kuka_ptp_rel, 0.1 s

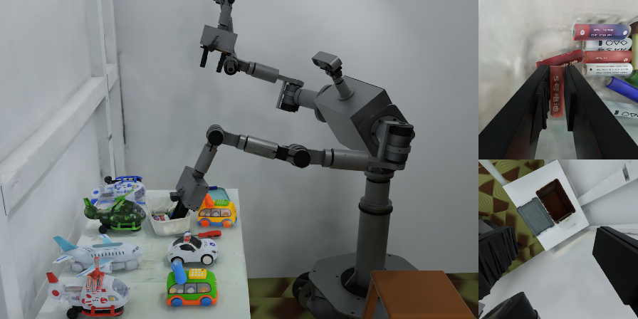R joints 59 54 -120 65 -132 146 -12, 416 -404 373, 31 3 -95, 65 -73 19, 72. L joints -44 81 -81 -10 -4 80 -17, 750 300 27, 45 -4 -89, -2 -100 3, 13. Camera 1057 1743 766, -32 -88 -34, -94 34 0

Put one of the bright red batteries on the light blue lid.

L: PTP_REL {A1 -1.07, A2 0.36, A3 0.22, A4 -0.62, A5 -0.02, A6 1.37, A7 0.00}
L: GRIP(8.2)
